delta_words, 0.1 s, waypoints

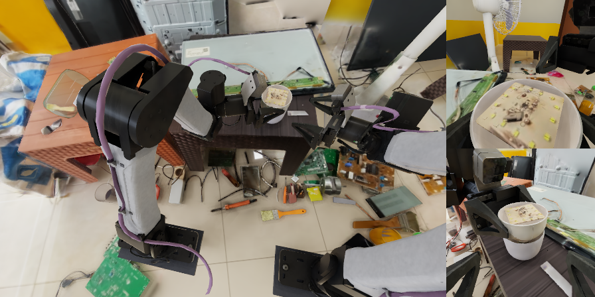R 178 424 287, -78 18 59, 61 3 79, 89. L 107 433 342, 99 7 14, 14 -1 -99, 78. Camera 512, -8 91 42, 100 9 0

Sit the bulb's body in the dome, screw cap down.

R tipaway 0 open 1 L left 1 down 1 away 1 tipaway 0 open 11
